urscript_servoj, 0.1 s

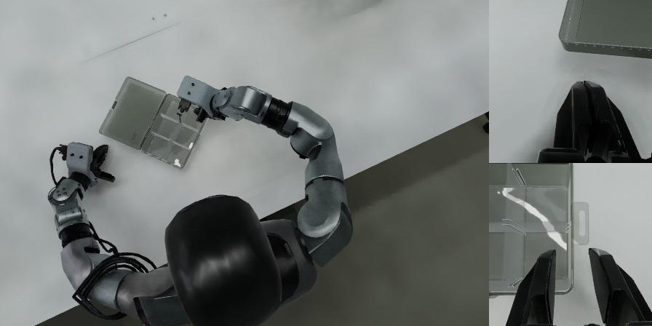R joints -70 -32 41 12 58 65 1, 356 -29 59, 41 40 -82, 68 -73 -1, 24. L joints -43 58 -39 44 -48 0 -44, 362 236 16, 63 -51 -59, -63 -78 1, 0. Camera 94 -35 846, 11 -5 -99, -39 -92 0
servoj([-1.2270, -0.5583, 0.7186, 0.2018, 1.0165, 1.1274, 0.0255]) # right
rq_move(179) # right
servoj([-0.7521, 1.0095, -0.6842, 0.7757, -0.8300, 0.0012, -0.7622]) # left
rq_move(255) # left

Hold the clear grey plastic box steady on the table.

servoj([-1.2099, -0.5524, 0.7443, 0.2188, 0.9894, 1.0914, 0.0449]) # right
rq_move(181) # right
servoj([-0.7495, 1.0002, -0.6879, 0.7810, -0.8259, -0.0066, -0.7596]) # left
